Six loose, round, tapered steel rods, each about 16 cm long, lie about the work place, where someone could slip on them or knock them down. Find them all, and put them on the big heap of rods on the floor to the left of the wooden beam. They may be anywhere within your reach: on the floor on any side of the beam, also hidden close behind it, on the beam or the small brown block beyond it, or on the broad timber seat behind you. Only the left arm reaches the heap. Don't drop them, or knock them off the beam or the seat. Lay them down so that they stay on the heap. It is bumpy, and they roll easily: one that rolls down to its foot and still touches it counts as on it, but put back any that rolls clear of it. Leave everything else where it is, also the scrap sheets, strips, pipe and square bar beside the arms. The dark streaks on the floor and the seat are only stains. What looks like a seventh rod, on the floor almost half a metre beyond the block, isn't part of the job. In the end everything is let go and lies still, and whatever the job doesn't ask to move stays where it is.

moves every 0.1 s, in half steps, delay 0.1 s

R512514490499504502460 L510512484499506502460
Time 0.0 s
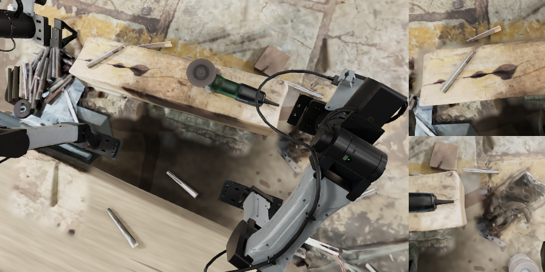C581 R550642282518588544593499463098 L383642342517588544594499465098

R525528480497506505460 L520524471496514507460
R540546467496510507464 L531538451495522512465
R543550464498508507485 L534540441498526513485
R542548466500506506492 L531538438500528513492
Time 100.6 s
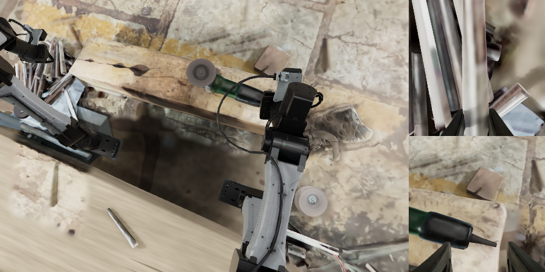C581 R531668303505573568600500492044 L306728361497599513600504497019

L449496530514488512490
L455494530514492512490
L458494527512494513490
L461494524512494511490
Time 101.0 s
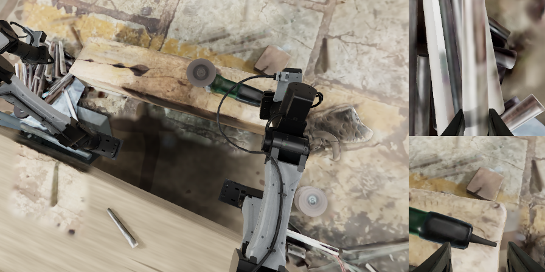C581 R531668303505573568600500492044 L303732362495599514600505501019

L463494522510494512490
L464496519509494510490
L465498517509494510490
L467494516509496510490
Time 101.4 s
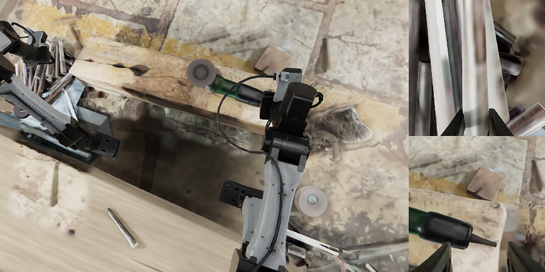C581 R531668303505573568600500492044 L302735363494599515600506502019

L467488516509496510490
L471484515507496508490
L472484513507496508490
L472486513507496508490
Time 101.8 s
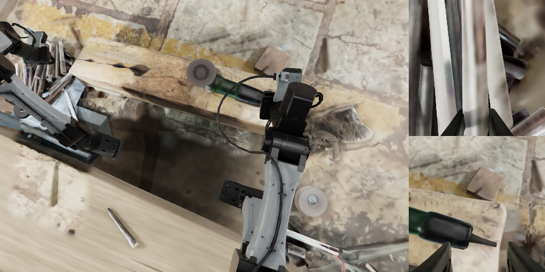C581 R531668303505573568600500492044 L301735364493598516600506503019

L472484513507496508490
L474484512507496508490
L480486510506498506490
L485486511504500505490
L491486511
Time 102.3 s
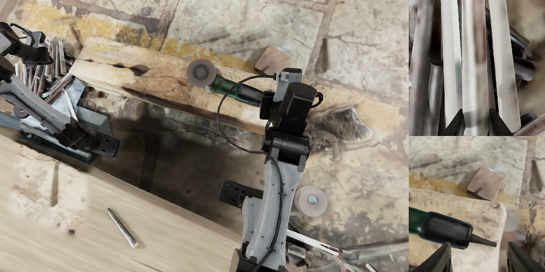C581 R531668303505573568600500492044 L299735364491598517600508504019

L495488510
L499494504
hold
hold
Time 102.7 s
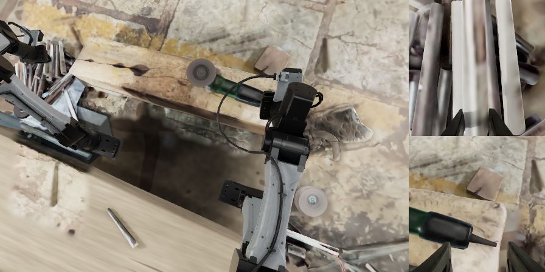C581 R531668303505573568600500492044 L298734365489598518599510505019

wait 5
L502512499
L500524500
L500534500
L500544500
L502548499
L503544497
L505534496
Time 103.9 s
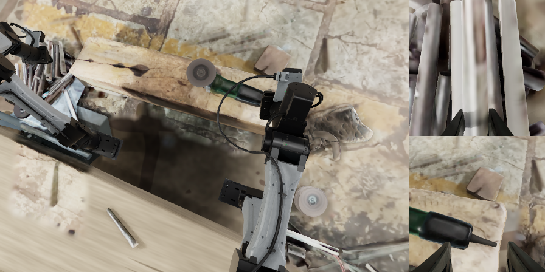C581 R531668303505573568600500492044 L297737366489598519599510505019

L503526497
L505522494499500498514
L506522492499500498510
L508524491499500498509
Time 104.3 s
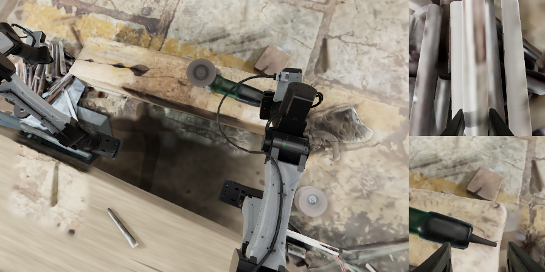C581 R531668303505573568600500492044 L297738366488597520599511505025

L509524489
L514526485494500495500
L514524483494500494500
L512520486494500494500
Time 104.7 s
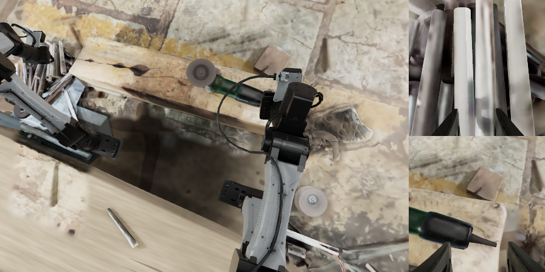C581 R531668303505573568600500492044 L296738367487597521599512505029

L509518489494500495500
L520466483495502497500
L528414477496506499500
L541390471494510502515
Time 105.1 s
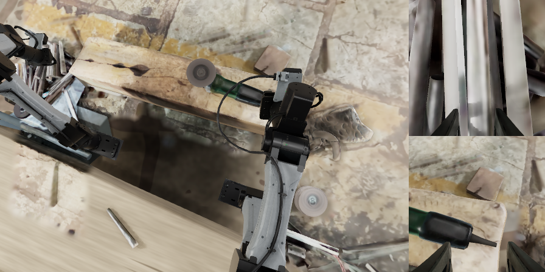C581 R531668303505573568600500492044 L298740365490598518599510505029

L544376472496514507515
L549388477497518509509
L559410467494520508500
L565428459490522507500
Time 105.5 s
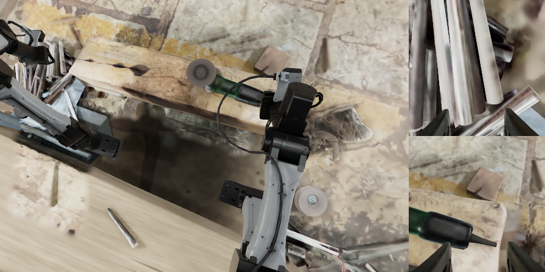C581 R531668303505573568600500492044 L305726360490598517599511498044

L566430455490522507500
L561428460490522509500
L561428460493524511500
L562430458493524511500
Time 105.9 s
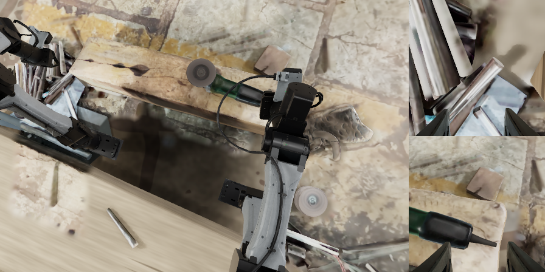C581 R531668303505573568600500492044 L317719354490599512598512486044

L561436454492522509500
L563438454490522509500
L565440451490524509500
L564444449490524509500
